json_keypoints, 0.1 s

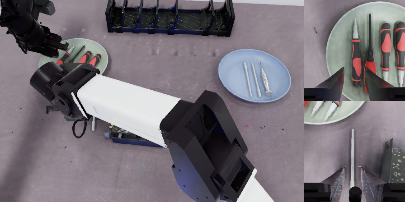R 347 152 37, 51 9 -85, 17 -99 0, 24. L 497 298 67, 33 -9 -94, -28 -96 0, 30. Camera -38 -41 621, 59 7 -81, 11 -99 0
{"right": {"points": [284.8, 141.1, 139.2, 342.9, 173.5, 36.9, 350.2, 130.1, 36.7]}, "left": {"points": [457.8, 308.4, 179.4, 490.6, 273.6, 66.6, 504.3, 321.5, 66.8]}}

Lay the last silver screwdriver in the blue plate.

{"right": {"points": [290.5, 142.5, 120.4, 349.0, 176.4, 18.8, 356.8, 132.9, 18.4]}, "left": {"points": [457.6, 308.3, 179.2, 490.4, 273.3, 66.4, 504.3, 321.6, 66.6]}}
